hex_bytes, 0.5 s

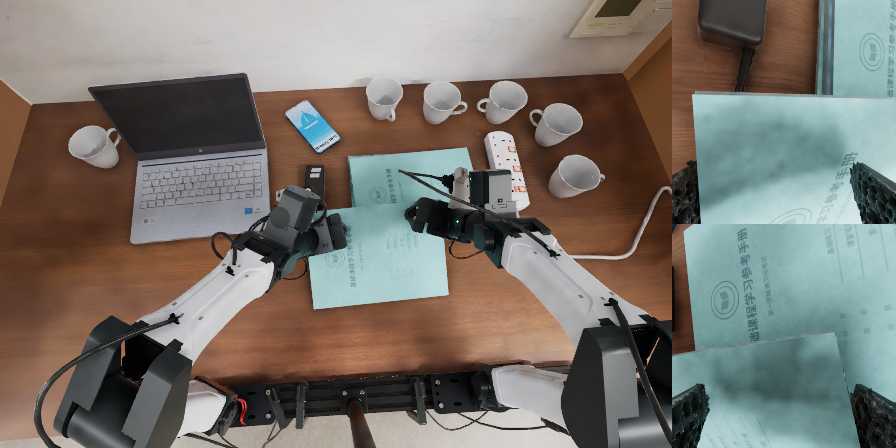R 187 710 286, -39 81 44, 89 45 -4, 84. L -29 715 252, 36 83 42, 90 -43 8, 84. Camera 789, -1 93 36, 100 1 0

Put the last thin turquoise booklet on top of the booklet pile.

9CEA9B72182681380F144887AB69FF8097F480212B
